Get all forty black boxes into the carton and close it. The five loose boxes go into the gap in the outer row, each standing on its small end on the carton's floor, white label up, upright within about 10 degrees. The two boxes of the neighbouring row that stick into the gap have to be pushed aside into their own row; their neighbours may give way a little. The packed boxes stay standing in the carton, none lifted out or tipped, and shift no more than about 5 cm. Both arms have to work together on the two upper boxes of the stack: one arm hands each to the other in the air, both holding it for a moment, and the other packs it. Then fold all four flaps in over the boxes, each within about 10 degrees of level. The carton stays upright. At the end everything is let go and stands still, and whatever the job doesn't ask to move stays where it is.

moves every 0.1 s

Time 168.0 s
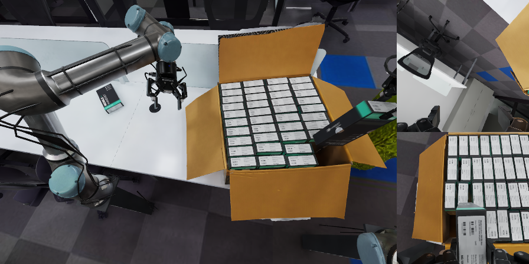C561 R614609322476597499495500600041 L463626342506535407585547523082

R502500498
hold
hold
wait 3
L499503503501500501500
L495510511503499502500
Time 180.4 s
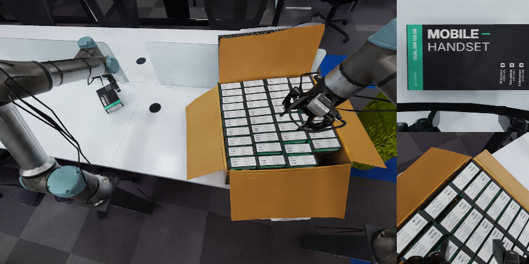C561 R562628328470595505431474567063 L352702447500600500444500583082

R433458506507469511500
R434458506507469511500
R434458506507469511505
R434459506507468510505
R434459506507468510507
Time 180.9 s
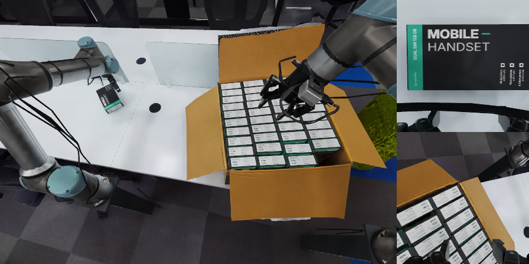C561 R542615330458591500417462540065 L352702447500600500444500583082

R434459506507468510507
R434459506507469511505
R434459506507469511500
R434459506507469511500
R434459506507469511500
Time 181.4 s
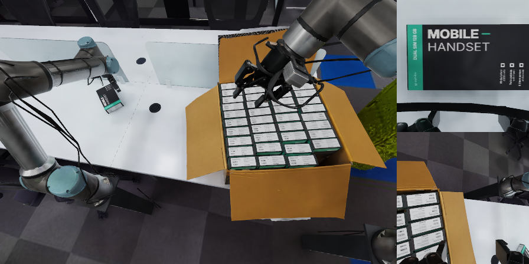C561 R522603331450586491414450508071 L352702447500600500444500583082

R438462505507471510500
R442465504506473509500
R458475503505480507500
R472484502503487504500
R484492501502493502500
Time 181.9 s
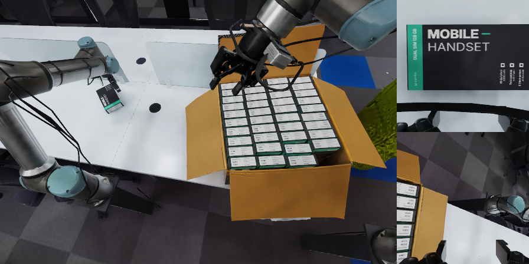C561 R508593332446582483419443485071 L352702447500600500444500583082

R491497500501496501500
R495499500
R497500500
hold
hold
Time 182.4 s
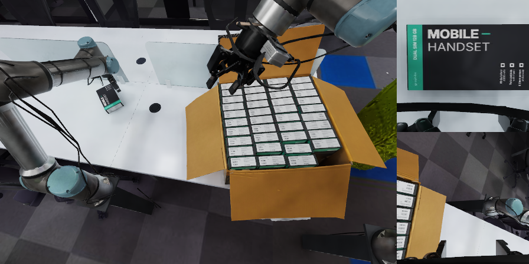C561 R506592332446582482420443482071 L352702447500600500444500583082

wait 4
L500506501
L500512501
L500513501
L499517500500500500495
L499520500500500500495
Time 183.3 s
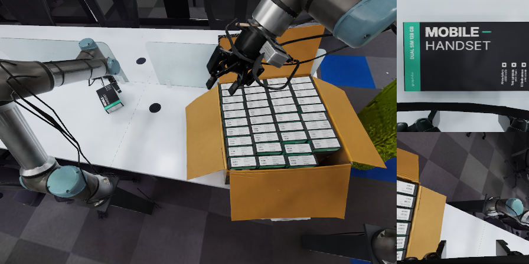C561 R506593332446582481420443482071 L352704447500600500444500583082

L499521500500500500495
L499523499500500500490
L498524499
L498523499
L493519496
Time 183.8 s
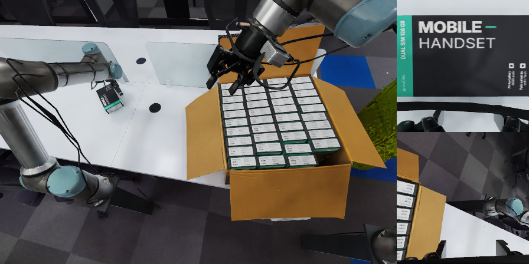C561 R506593332446582482420443482071 L352711447500600500444500583072

L489515493500501500500
L486511491
L484508488500503500500
L482505487500503500500
L481502486500504500500
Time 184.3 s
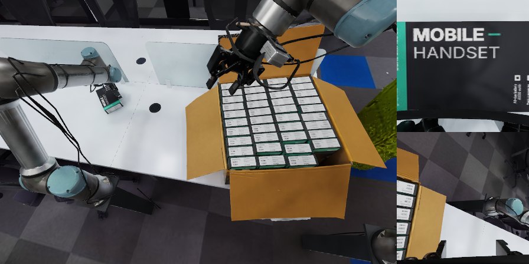C561 R506593332446582482420443482071 L348714444500600500446500584072

L482500488500503500500
L481500488
L481500488
L480500488
L481499489
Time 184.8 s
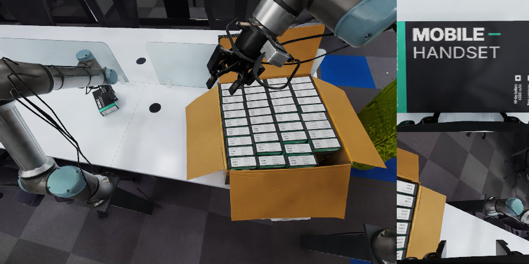C561 R506593332446582482420443482071 L343715440500600500448500585072

L481499489
L480499489
L479499488
L481499489
L480499489
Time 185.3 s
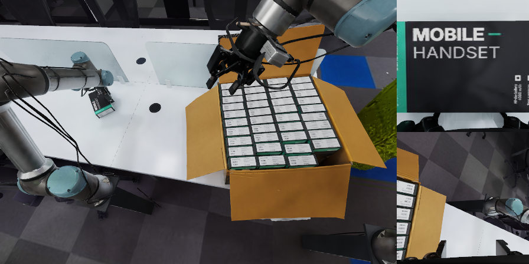C561 R506593332446582482420443482071 L337714437500600500448500585072

L480499489
L479499488
L481499489
L480500489
L480500489
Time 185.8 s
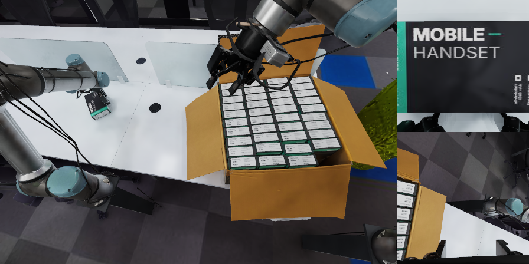C561 R506593332446582482420443482071 L331714433500600500448500585072

L479500489
L481499489
L480499489
L480499489
L479499488
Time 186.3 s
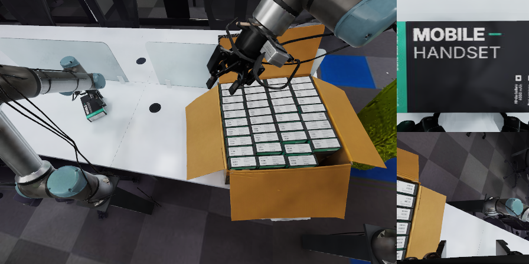C561 R506593332446582482420443482071 L326714430500600500448500585072

L481499489
L481499489
L480499489
L479499489
L481500490
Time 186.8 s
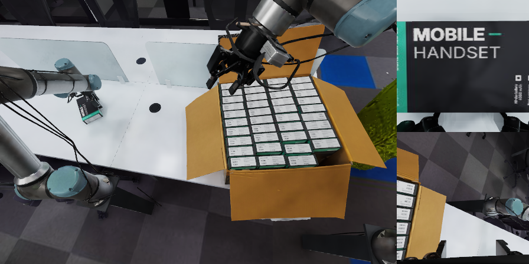C561 R506593332446582482420443482071 L320714426500600500448500585072

L480500490
L480500489
L479499489500499500500
L480499490
L479499491500495500500
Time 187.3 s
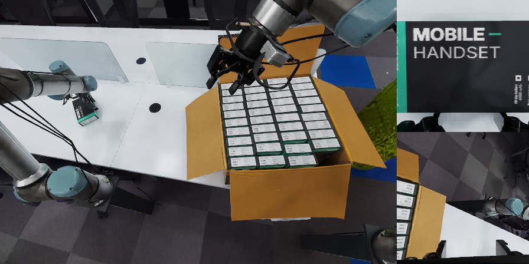C561 R506593332446582482420443482071 L314714423500600500447500585072

L478499492500492500500
L477499492500489500500
L479500493500489500500
L479500493500487500500
L478499493500486500500
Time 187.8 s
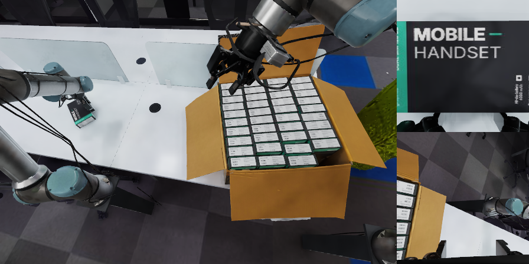C561 R506593332446582482420443482071 L308714421500600500439500579072

L477499493500485500500
L479500494500486500500
L479500493500486500500
L479500492500486500500
L478501490500485500500
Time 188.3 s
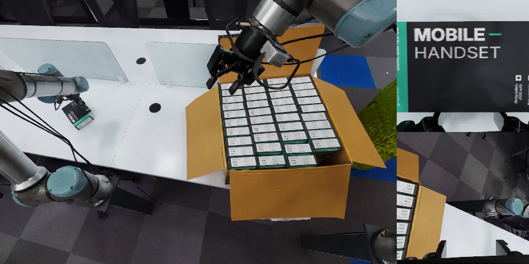C561 R506593332446582482420443482071 L302714419500600500428500569072

L480500490500486500500
L480500489500485500500
L480500488500485500500
L480500487500485500500
L481500488500486500500
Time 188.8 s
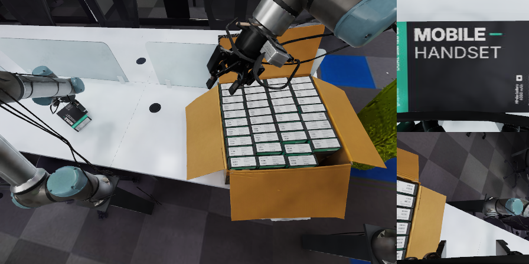C561 R506593332446582482420443482071 L296714415500600500418500558072

L482500488500486500500
L482500487500485500500
L481500486500485500500
L483499486501486500500
L483499485501486500500
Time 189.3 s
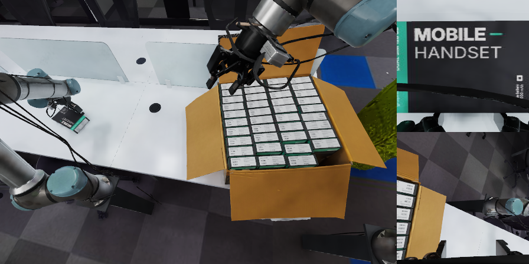C561 R506593332446582482420443482071 L290715411500600500411500545072

L483499484501485500500
L483499483500485500500
L485499484500486500500
L485499484500485500500
L486500483500485500500
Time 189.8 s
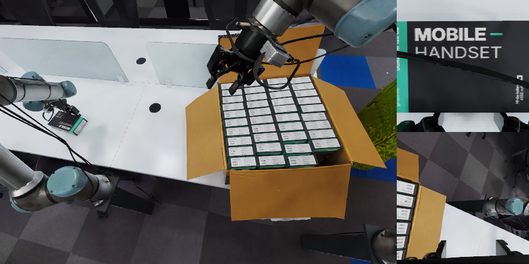C561 R506593332446582482420443482071 L286714406500600500405500531072

L486500482500484500500
L487500483500486500500
L487499482500486500500
L488499481500486500500
L488499480500485500500
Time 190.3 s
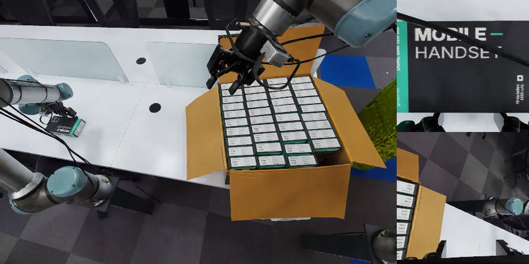C561 R506593332446582482420443482071 L282714401500600500401500516072

L489499481500486500500
L489500480500485500500
L490500479501485500500
L490500478501485500500
L491499480501486500500
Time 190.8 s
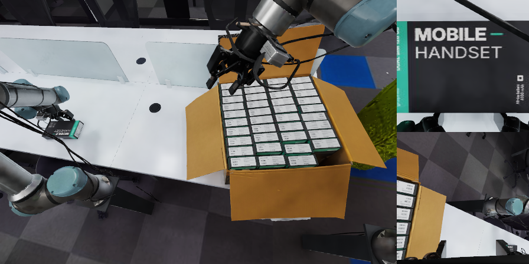C561 R506593332446582482420443482071 L279714395500600500400500501072

L492499479500486500500
L493499479500485500500
L493499478500485500500
L494500479500486500500
L495500479500485500500
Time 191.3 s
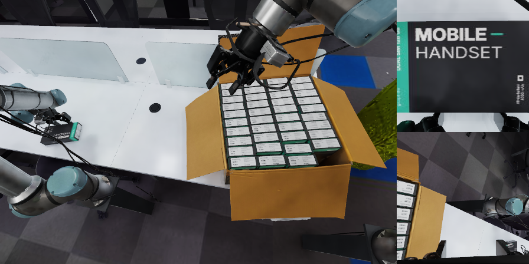C561 R506593332446582482420443482071 L277714388500600500401500486072

L495500478500485500500
L496500477500484500500
L496499479500486500500
L497499478500486500500
L498499478500486501500
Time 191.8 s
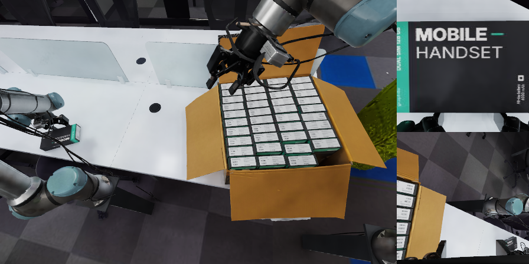C561 R506593332446582482420443482071 L276714382500600500404500471072

L499499479500486501500
L499500479500487501500
L499500483500489500500
L499500485500490500500
L500500486500491500500
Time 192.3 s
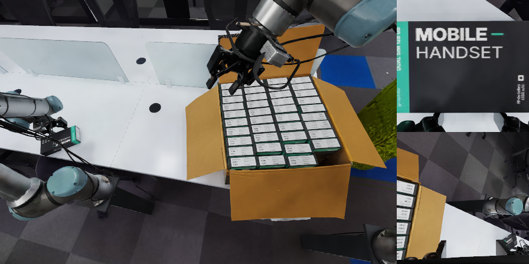C561 R506593332446582482420443482071 L276714376500600499409500459072

L501499487501491500500
L501499487501491500500
L501499488501492500500
L501500489500493500500
L501500490500493500500
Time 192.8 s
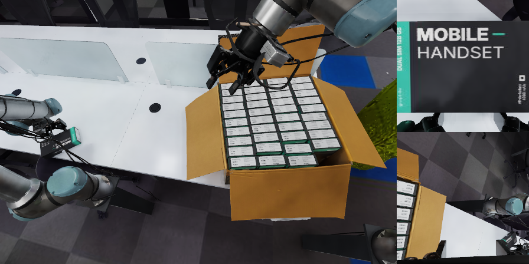C561 R506593332446582482420443482071 L276714373500600500412500452072

L501500491500494500500
L500500493500495500500
L500499493500496500500
L500499494500496500500
L501499494500496500500
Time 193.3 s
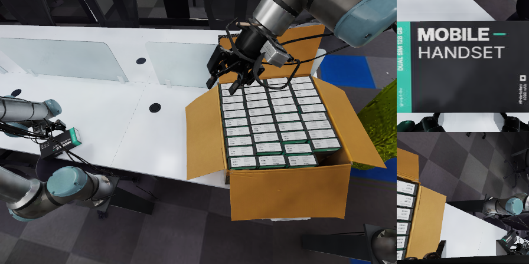C561 R506593332446582482420443482071 L276714370500600500415500447072

L501500494500496500500
L501500495500497500500
L501500495500497500500
L500500495
L500500495500497500500
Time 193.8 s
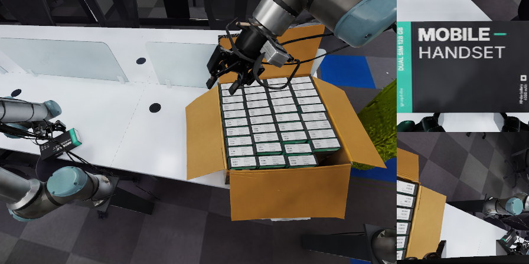C561 R506593332446582482420443482071 L277714369500600499417500445072

L500500495500497500500
L500500496500497500500
L501499496501497500500
L501499496501497500500
L501499496501497500500
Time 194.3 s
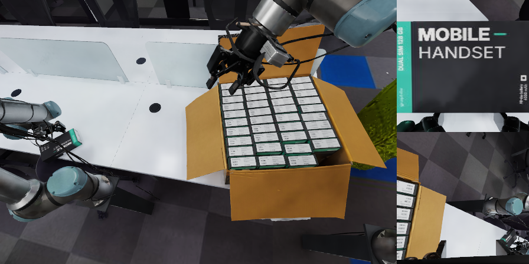C561 R506593332446582482420443482071 L277714368500600500418500442072

L501500496500497500500
L500500496
L500500497
L500500498
hold
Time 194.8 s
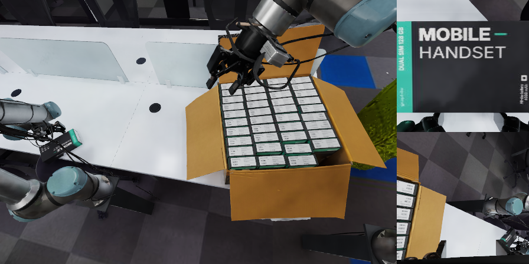C561 R506593332446582482420443482071 L277714367500600500420500440072

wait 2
L496500499
L492500499
L488500494500499500500
L486500491500498500500
L491500486500494500500
L496500482500491500500
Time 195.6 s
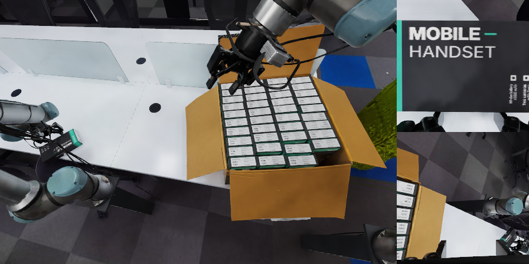C561 R506593332446582482420443482071 L274714364500600499421500438072

L500500481500489500500
L504500480501487500500
L506500479501485500500
L507500480501485500500
L509500480500484500500
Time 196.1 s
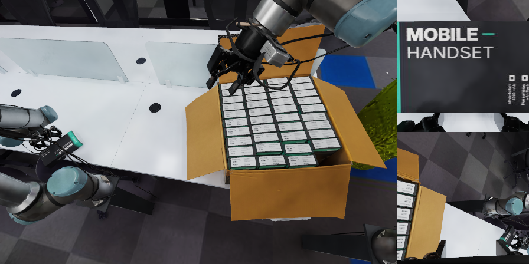C561 R506593332446582482420443482071 L276714358500600500430500428072

L510500480500484500500
L510500481500484500500
L511500481500484500500
L511499481500484500500
L511499482500484500500
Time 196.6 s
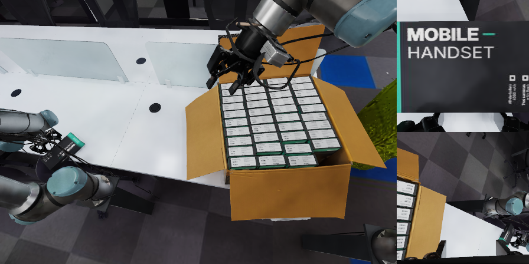C561 R506593332446582482420443482071 L279714352500600499444500417072

L512499482500484500500
L513500482500483500500
L514500483501484500500
L515500483501484501500
L516500483501484501500
